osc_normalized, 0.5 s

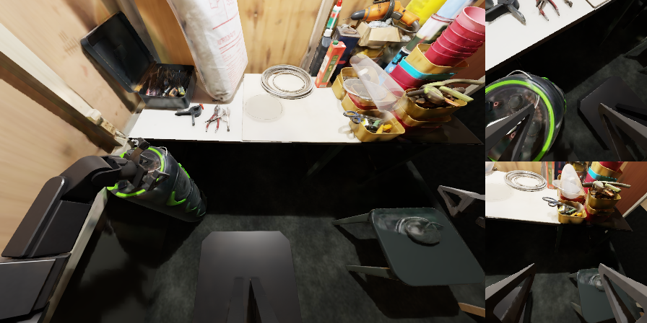R 333 -546 226, 81 -18 -56, -8 -98 19, 99. L 455 330 113, 45 -35 -82, -60 -80 1, 99. Base. Camera 218 28 576, 50 -1 -87, -1 -100 0

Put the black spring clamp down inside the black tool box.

[0.000, 0.000, 0.000, 0.000, 0.000, 0.000, -0.98, 0.000, 0.000, 0.000, 0.000, 0.000, 0.000, -0.98, 0.158, 0.005, -0.003]
